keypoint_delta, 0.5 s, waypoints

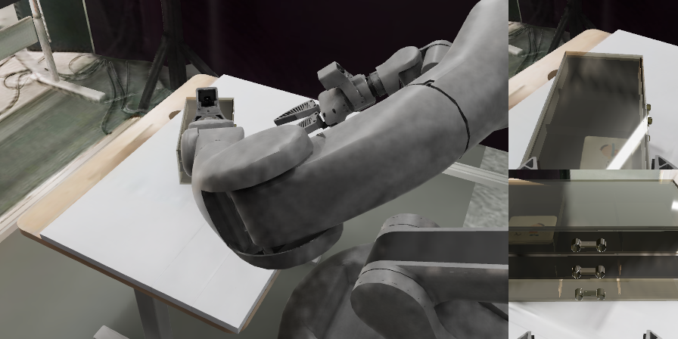R 75 729 1028, -85 53 0, 0 0 100, 68. L -91 637 872, -10 55 83, 99 0 13, 71. Camera 811, 1 64 77, 100 -1 0

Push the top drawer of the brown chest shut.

R513501499500501495500502504 L501493487505503499496503498
